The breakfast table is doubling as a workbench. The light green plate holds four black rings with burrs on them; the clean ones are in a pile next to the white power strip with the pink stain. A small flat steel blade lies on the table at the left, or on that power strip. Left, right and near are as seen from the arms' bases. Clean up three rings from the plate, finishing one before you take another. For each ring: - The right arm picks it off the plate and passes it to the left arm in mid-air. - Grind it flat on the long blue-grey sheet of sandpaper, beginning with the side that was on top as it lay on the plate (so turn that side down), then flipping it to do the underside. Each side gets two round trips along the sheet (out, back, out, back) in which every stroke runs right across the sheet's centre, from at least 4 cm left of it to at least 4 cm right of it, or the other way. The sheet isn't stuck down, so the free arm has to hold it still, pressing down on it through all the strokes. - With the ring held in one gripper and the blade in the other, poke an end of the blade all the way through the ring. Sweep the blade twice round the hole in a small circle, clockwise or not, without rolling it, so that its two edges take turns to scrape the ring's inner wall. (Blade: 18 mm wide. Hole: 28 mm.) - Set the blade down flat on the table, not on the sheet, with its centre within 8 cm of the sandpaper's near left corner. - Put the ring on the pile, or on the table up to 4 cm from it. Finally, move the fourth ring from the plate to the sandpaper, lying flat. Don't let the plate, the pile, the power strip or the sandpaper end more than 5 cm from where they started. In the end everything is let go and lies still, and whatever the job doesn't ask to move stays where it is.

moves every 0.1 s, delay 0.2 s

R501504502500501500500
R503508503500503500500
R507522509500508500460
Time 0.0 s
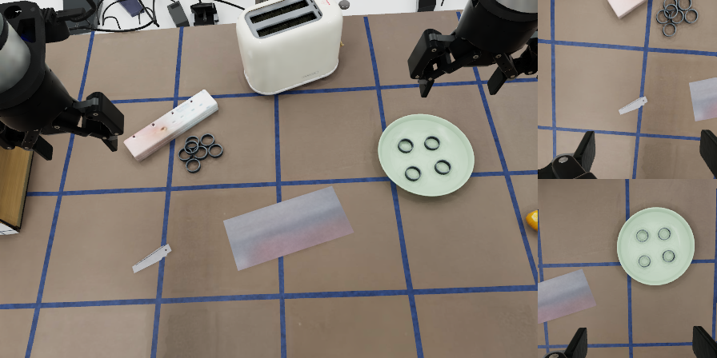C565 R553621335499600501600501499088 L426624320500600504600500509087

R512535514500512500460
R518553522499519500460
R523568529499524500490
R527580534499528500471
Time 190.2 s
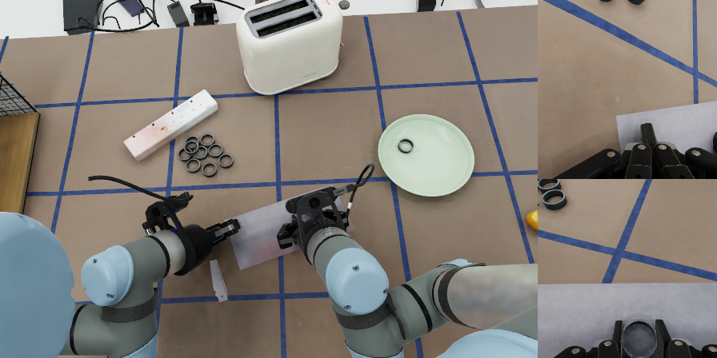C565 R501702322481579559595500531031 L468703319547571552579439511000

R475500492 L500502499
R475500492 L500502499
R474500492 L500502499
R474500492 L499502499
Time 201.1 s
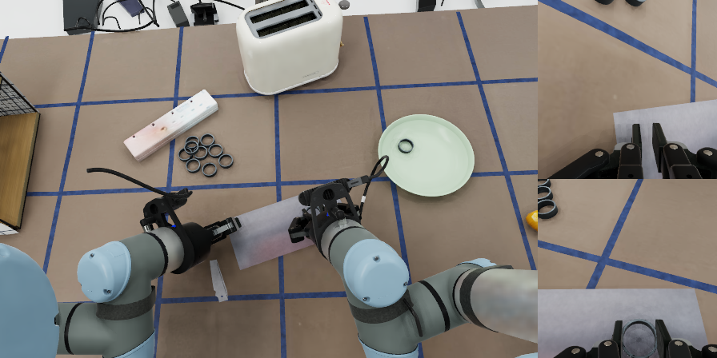C565 R506697323481579558595500531031 L468700318545574549580442514020

L484477446470501526500
L482478440468501529500
L482482440469501530500
L482485443471500529500
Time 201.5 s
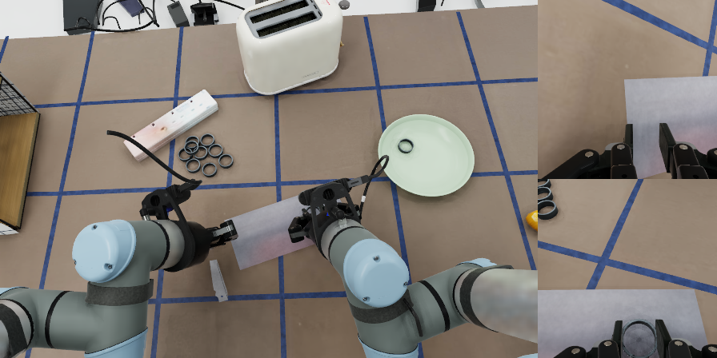C565 R506697323481579558595500531031 L465694308532589532589460524026

L485491452476500525500
L488496462481500520500
L492499474487500514500
L495502484492500509500
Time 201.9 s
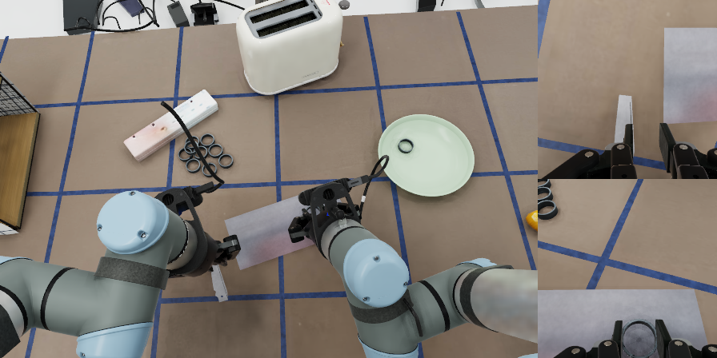C565 R507697323481579558595500531031 L461691295510599508595488530026

L498502491496500505500
L499502495498500503500
L500501497
hold
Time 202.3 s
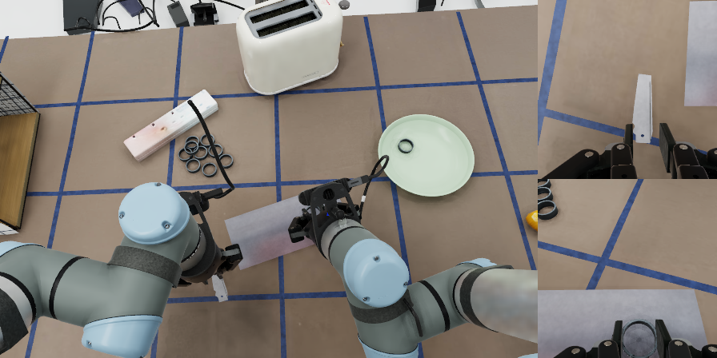C565 R506697323481579558595500531031 L459691290500600500595500530026

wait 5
L500503501
L500506501
L500514501
L501522501
L501529500
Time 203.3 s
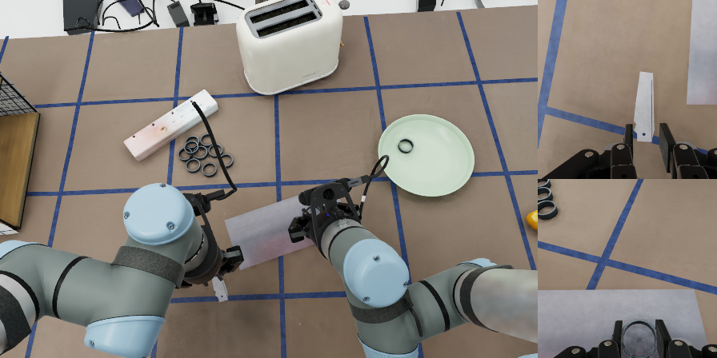C565 R506697323481579558595500531031 L459692290499600499595501530026

L501534500
L500531500
L500526500
L500519500
